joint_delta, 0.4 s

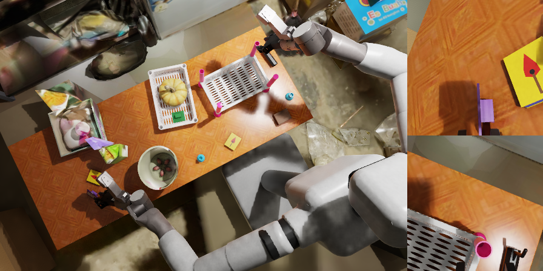R joints 73 31 -71 -81 115 60 -51, 578 -100 214, 44 17 -88, 37 -93 0, 39. L joints 10 65 13 -68 -56 25 27, 351 779 50, 42 70 -58, 38 -71 -59, 23. Camera 280 312 1258, 8 -4 -100, -46 -89 0

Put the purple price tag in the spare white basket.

R500500500500500500500499 L413466547588547484453477
